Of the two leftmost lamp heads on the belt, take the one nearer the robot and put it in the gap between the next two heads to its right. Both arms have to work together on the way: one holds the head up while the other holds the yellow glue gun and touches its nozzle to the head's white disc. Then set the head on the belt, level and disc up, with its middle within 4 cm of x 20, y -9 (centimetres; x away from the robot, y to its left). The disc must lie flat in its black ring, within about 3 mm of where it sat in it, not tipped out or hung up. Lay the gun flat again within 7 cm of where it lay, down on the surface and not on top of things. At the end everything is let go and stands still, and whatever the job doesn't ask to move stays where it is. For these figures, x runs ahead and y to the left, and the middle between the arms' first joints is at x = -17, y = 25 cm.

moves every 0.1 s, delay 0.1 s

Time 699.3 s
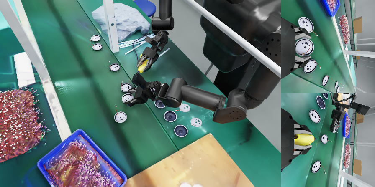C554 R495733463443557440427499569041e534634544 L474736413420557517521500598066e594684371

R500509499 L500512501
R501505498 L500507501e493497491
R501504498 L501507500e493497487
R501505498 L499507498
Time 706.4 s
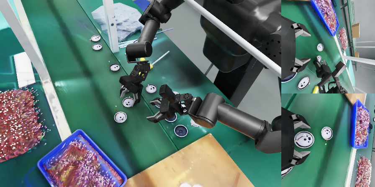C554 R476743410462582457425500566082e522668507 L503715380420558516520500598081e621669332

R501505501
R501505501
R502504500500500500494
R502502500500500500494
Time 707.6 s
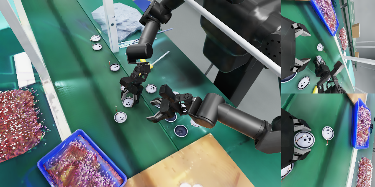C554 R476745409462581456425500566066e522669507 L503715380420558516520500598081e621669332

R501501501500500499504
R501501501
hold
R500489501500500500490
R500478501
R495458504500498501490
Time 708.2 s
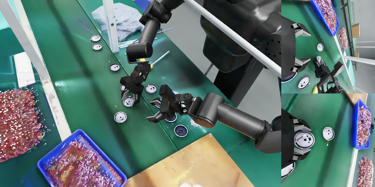C554 R477741410463582457425500566066e521667509 L503715380420558516520500598081e621669332

R493445509500496501490
R484456518499496502490
R481474526499497502490
R483484533500498502490
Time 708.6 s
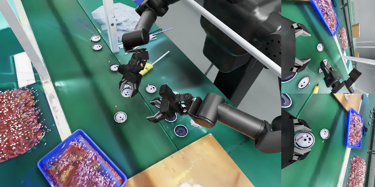C554 R474726417466582455421501561066e518660516 L503715380420558516520500598081e621669332

R490489520
R490495521500498501490
R489497527499497500490
R482497536501498501490
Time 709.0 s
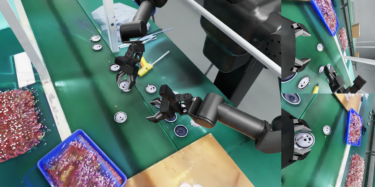C554 R470724427467582452419501558066e517651525 L503715380420558516520500598081e621669332

R488499525e503485514
R487499525501498501490e503485513
R487500530500497501490
R481500537501498502490
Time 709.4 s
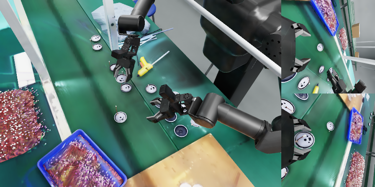C554 R465723438469582451417501555066e518643531 L503715380420558516520500598081e621669332

R488501526
R489509523501499501490
R489518523500497500490
R489524527
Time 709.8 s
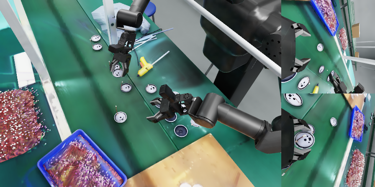C554 R461727449470582450415501552066e518637535 L503715380420558516520500598081e621669332

R493516518500499500490
R497516508
R498519503
R499520500
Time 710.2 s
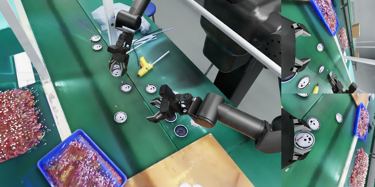C554 R460735454471582451414501551066e519639534 L503715380420558516520500598081e621669332

R497514499
R497509499
R498507498
R498506498
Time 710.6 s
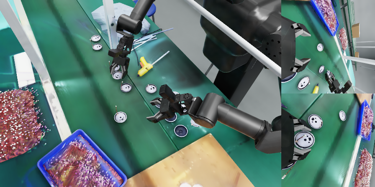C554 R459741454471582451414501551066e520644533 L503715380420558516520500598081e621669332

R498506498
R497506498
R498503498
R498502498
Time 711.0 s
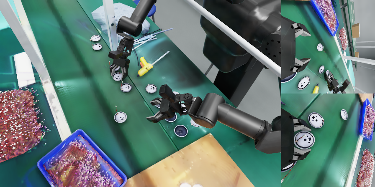C554 R459744454471582451414501551066e521646532 L503715380420558516520500598081e621669332

R497503498
R498503497
R498500497
R498499498
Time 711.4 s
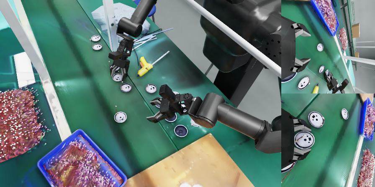C554 R459745454471582451414501551066e521647531 L503715380420558516520500598081e621669332

R498499498
R498499498
R499499498
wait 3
R500499500500500501514
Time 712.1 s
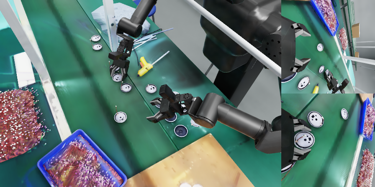C554 R459745454471582450414501551066e521647531 L503715380420558516520500598081e621669332

R500499500500500501514
R501500500501500500511
hold
hold
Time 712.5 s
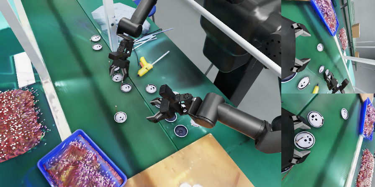C554 R459744454470582451414500552079e521646531 L503715380420558516520500598081e621669332

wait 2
R500494501
R501487502
R501473504
R503463505
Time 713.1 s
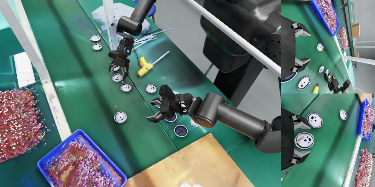C554 R459739454470582451415500552079e520641533 L503715380420558516520500598081e621669332

R502458506
R503459506
R502470505
R502481503
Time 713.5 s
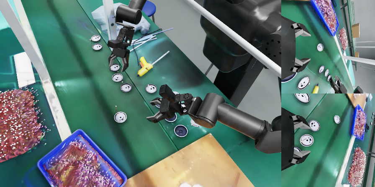C554 R460722456470581451414499552079e517628538 L503715380420558516520500598081e621669332

R503493502
R501497501
hold
hold
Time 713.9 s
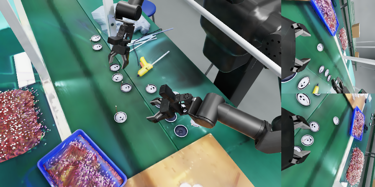C554 R460721456470582451414499552079e516623538 L503715380420558516520500598081e621669332

hold
hold
hold
hold
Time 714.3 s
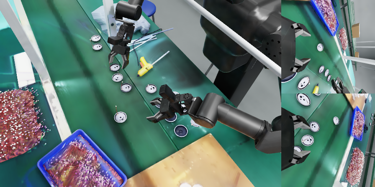C554 R460721457470582451414500552079e516623538 L503715380420558516520500598081e621669332

hold
hold
hold
hold
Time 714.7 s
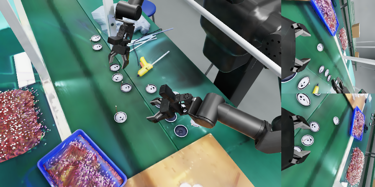C554 R460721457470582451414500552079e516623538 L503715380420558516520500598081e621669332

hold
hold
hold
hold
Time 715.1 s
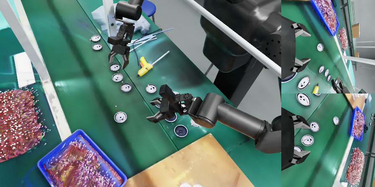C554 R460721457470582451414500552079e516623538 L503715380420558516520500598081e621669332

done
